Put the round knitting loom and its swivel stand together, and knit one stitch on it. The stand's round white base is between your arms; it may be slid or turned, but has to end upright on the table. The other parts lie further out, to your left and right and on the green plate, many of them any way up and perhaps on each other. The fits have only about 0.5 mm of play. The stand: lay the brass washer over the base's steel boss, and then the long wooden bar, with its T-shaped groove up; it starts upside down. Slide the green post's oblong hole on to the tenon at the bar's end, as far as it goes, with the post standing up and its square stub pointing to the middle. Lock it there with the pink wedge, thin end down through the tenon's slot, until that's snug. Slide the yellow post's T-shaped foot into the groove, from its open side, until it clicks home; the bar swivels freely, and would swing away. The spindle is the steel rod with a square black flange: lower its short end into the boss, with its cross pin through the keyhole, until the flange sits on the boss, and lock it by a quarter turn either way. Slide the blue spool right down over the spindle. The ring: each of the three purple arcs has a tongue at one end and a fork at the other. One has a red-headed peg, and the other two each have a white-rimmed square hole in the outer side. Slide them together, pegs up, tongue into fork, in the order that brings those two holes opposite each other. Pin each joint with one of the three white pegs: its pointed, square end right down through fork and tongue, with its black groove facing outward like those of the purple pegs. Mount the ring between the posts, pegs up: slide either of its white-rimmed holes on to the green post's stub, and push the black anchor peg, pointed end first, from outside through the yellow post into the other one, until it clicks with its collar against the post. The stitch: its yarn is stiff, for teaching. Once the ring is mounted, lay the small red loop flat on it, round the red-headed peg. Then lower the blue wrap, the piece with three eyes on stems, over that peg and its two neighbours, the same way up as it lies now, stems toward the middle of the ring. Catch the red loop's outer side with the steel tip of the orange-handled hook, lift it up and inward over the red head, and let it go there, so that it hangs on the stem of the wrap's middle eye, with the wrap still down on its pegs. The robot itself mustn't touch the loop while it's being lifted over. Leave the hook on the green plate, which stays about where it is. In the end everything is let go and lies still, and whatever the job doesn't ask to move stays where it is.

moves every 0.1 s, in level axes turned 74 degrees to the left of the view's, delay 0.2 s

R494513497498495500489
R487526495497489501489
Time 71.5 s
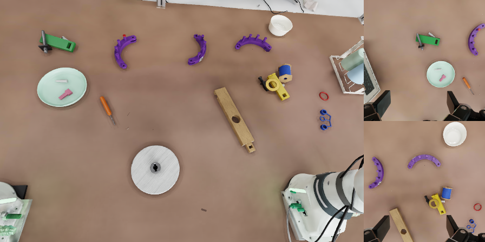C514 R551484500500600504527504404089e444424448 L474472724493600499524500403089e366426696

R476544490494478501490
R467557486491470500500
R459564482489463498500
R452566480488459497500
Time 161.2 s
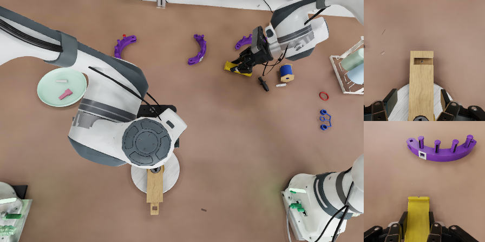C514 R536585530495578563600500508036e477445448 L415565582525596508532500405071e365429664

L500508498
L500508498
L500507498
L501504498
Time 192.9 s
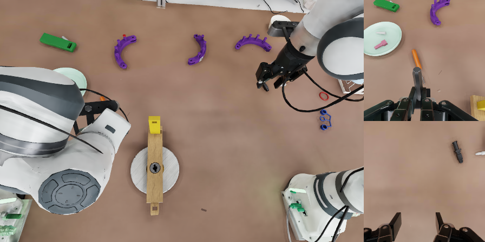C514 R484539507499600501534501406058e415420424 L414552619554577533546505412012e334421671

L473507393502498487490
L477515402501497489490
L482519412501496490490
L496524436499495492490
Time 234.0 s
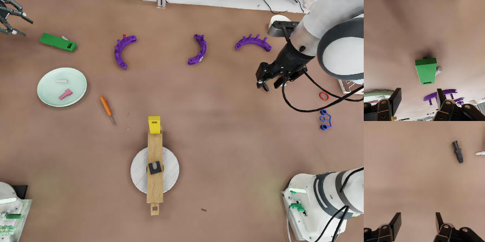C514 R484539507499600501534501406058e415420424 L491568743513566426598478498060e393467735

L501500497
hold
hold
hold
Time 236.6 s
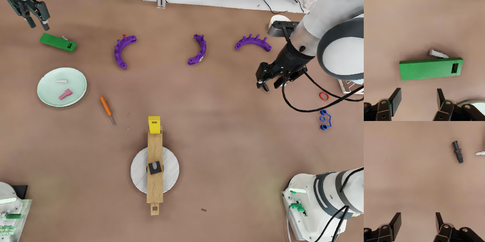C514 R484539507499600501534501406058e415420424 L495567733479597489498488401060e400459711

L495497492501545481500
L497497492499544481500
L498497492497544481500
L500497491495544482500
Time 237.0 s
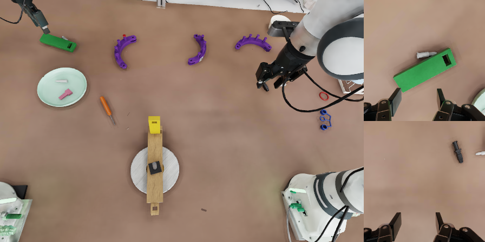C514 R484539507499600501534501406058e415420424 L495567730495600495453494412060e393448710

L503497488493544482500
L506498485490543483500
L508499483487543484500
L510499482486542485500
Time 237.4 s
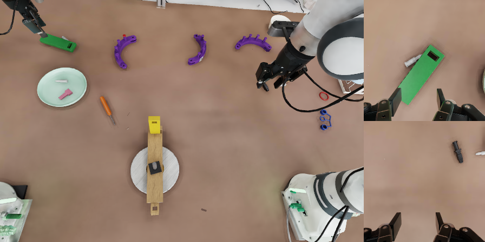C514 R484539507499600501534501406058e415420424 L493568727508599488418500442060e386443715

L515503482485539487500
L517507481484536490500
L520515482487525493500
L525521483490514494500
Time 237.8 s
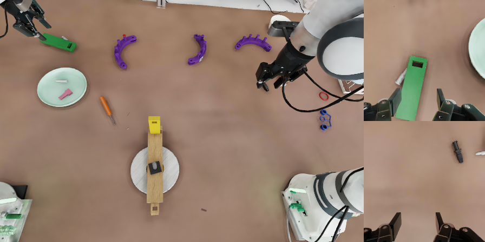C514 R484539507499600501534501406058e415420424 L491568723511595472402506482060e383445723

L525517487493506495500
L522510491495503496500
L521501497497501496500
L521496500498501496500
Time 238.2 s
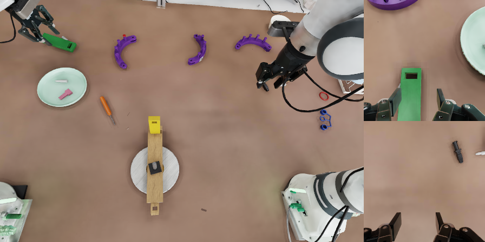C514 R484539507499600501534501406058e415420424 L491574718507593463400507498060e385450728

L520495501499500496500
L519496500499500496500
L515499500499500497500
L511502500
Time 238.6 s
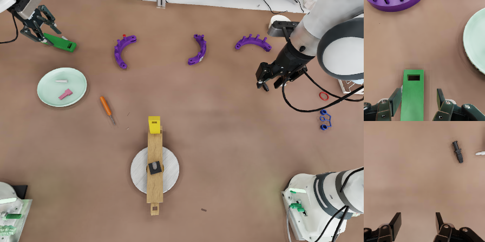C514 R484539507499600501534501406058e415420424 L493574718509592462400508498060e386452729

L506503502
L502503502
L499502503
L498500502
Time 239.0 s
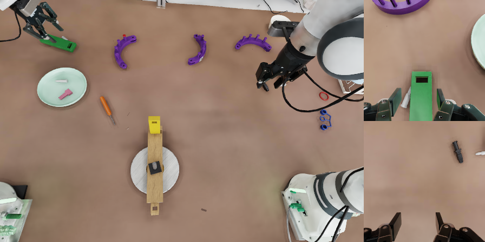C514 R484539507499600501534501406058e415420424 L497573717511591461401511498060e387454730

L498498501
L498498500
L498498499
L498499500
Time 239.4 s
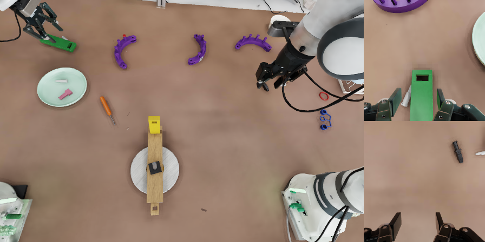C514 R484539507499600501534501406058e415420424 L497574718511591461401511498060e387454730

L497499500
L497499500
L497499500
L497499500
L498506499502499501500
L498512497503499502500
L499517495504499502500
L500519494504498502500
L502519494503498501500
L502518496
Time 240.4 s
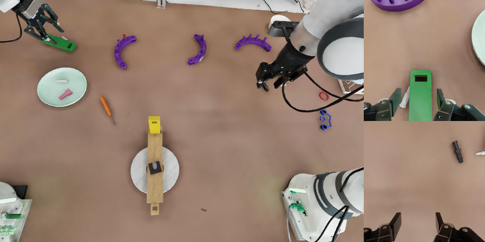C514 R484539507499600501534501406058e415420424 L497575718510592462401511499060e387454730

L502517497
L502517499
L503516499
L503516498
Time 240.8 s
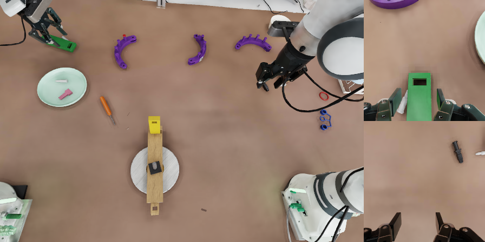C514 R484539507499600501534501406058e415420424 L496578716510593464401510499060e388455729

L504515497
L504515497
L504514498
L504514498
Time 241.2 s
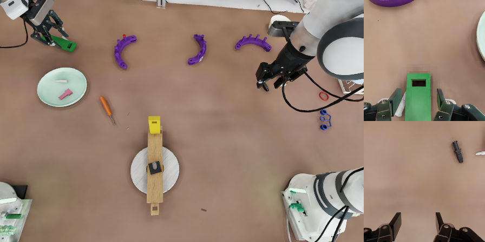C514 R484539507499600501534501406058e415420424 L496581715510593464401510499060e389456729

L504513499
L504513499
L504512500
L504510500
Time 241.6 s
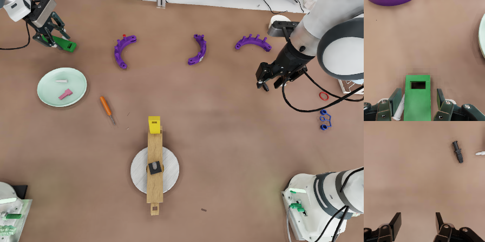C514 R484539507499600501534501406058e415420424 L497583714510593464401510499060e390457729

L504509500
L504508501
L504508501
L504508501
L504507500
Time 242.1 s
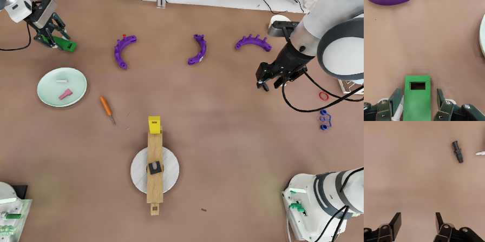C514 R484539507499600501534501406058e415420424 L497583714510593464401510499060e390458729

L504505500
L504503500
L503501501
L501499502
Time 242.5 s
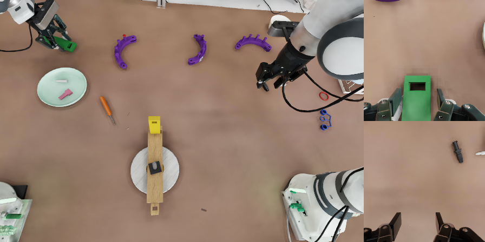C514 R484539507499600501534501406058e415420424 L497585714510593465400510498060e391458729

hold
hold
L498499500
L498499499
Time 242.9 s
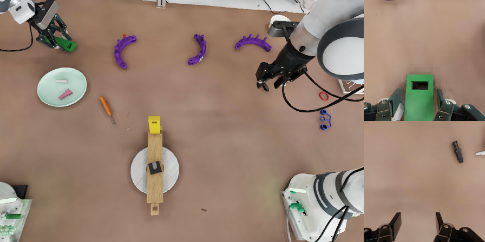C514 R484539507499600501534501406058e415420424 L498585714510593465401510497060e392459729

L498499499
L498499499
L498499499
L498499499
L498499499500500501460
L498499499500500501460
L498499499500500501460
L498499500500500500460
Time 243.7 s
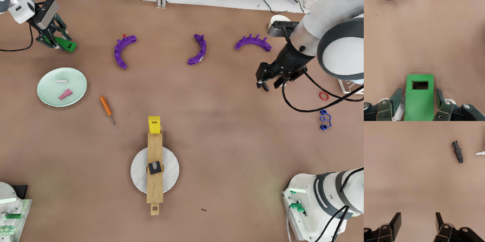C514 R484539507499600501534501406058e415420424 L498585714510593465401510497052e392459729

L498499500500500500460
L498499499500500500460
hold
hold
